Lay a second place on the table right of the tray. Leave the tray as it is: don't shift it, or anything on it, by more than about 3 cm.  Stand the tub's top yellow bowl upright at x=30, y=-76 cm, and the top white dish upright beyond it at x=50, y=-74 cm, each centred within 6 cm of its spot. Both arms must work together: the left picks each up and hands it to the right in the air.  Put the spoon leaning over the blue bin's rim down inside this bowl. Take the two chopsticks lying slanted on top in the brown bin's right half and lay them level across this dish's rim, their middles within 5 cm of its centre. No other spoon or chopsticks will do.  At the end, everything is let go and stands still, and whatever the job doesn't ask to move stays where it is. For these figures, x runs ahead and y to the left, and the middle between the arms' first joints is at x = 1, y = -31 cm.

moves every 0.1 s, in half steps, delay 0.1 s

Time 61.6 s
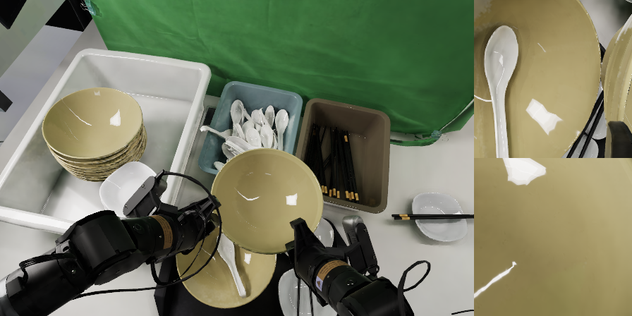C562 R522648280475583550530556423004 L488631293540583538571445545025

L427508628538556542500
L439518631539566546500
L447522631539572548500
L464526625539580546500
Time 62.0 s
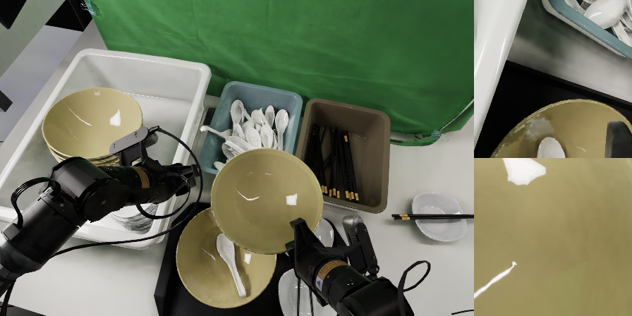C562 R522648280475583550530556423004 L477632312534584542590458509025

L476530618539584546500
L491534603535586547500
L499536595532586545500
L505538585530586546500
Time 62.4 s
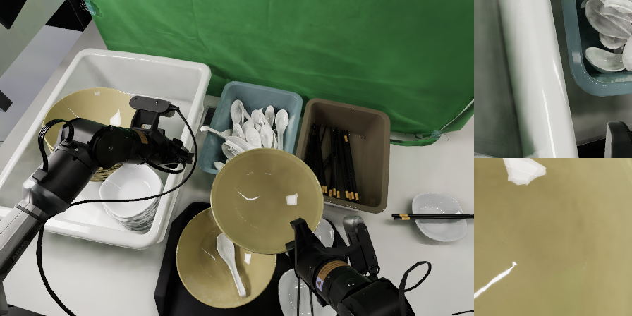C562 R522648280475583551530556423004 L474639328533584542590485459025

L510540578528586546500
L511544574526584547500
L510544572524584545500
L508542562521574540500
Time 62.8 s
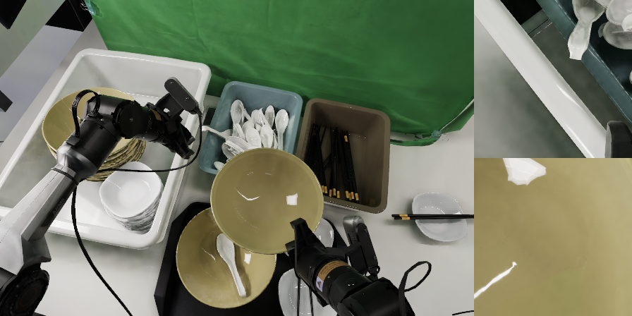C562 R522648280475583551530556423004 L474646339533586540560514421025

L503538553518564537500
L501528537513544526500
L499520527509530518500
L496514516503516512500
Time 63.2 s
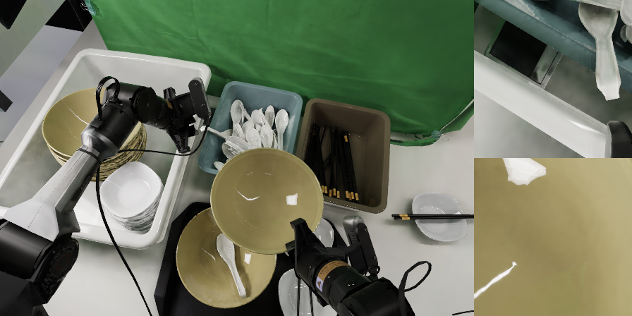C562 R522648280475583551530556423004 L475652346532587538526530408025

L494510508500506506500
L492510502
L492510502
L492510502
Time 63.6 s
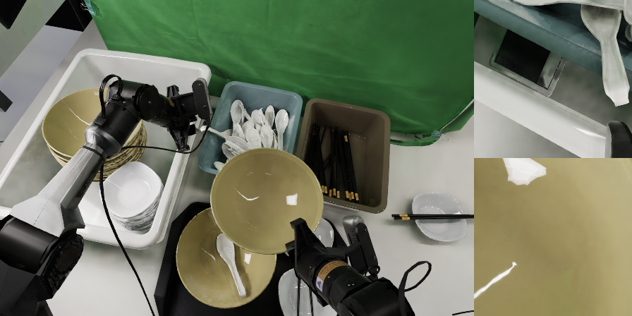C562 R522648280475583551530556423004 L475653347531587537521532408025

L492510502
L492508502
L494506501
hold
hold
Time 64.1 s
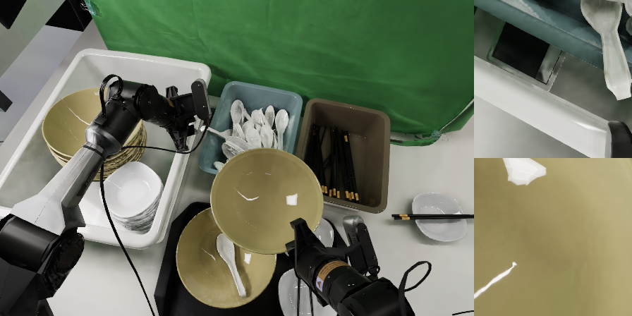C562 R522648280475583551530556423004 L474654347530588537521531407025

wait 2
L508506506
L514514513499500502500
L525528525497498505500
L533540531495496505500
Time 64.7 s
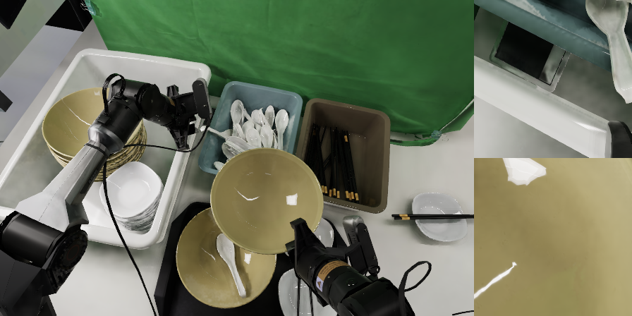C562 R522648280475583551530556423004 L474655349529588537521532408025

L536542522495496503500
L534540512496494499500
L527532508492486494500
L525524508487476491500
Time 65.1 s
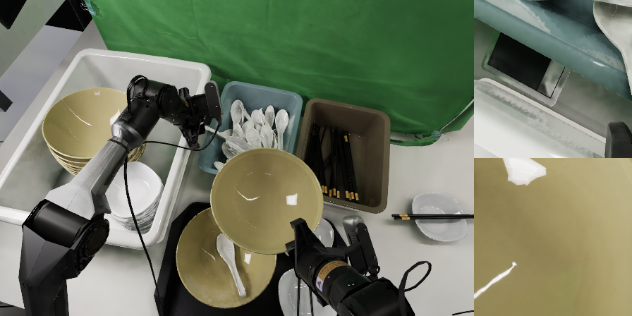C562 R522648280475583551530556423004 L478663353526590534522529407025

L521516509487474491495
L517516502487476491495
L512512497490486494500
L507506496495492497500
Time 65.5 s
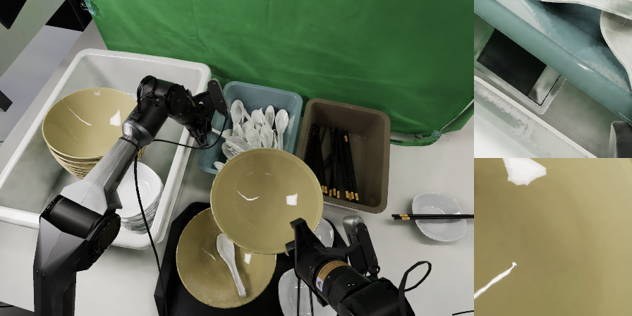C562 R522648280475583551530556423004 L481665355526591533535523409021

L505504497498496499495
L505504497498498499495
L505504497498498499491
L505502497498498500491
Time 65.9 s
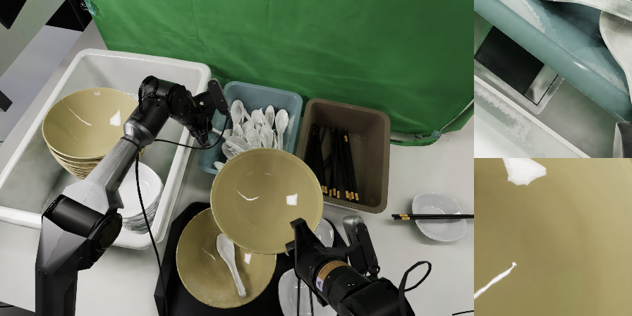C562 R522648280475583551530556423004 L482666355526591532537522410016

L503500497500498500492
L504500499500500500495
L504500499500500500495
L504496499503500505505
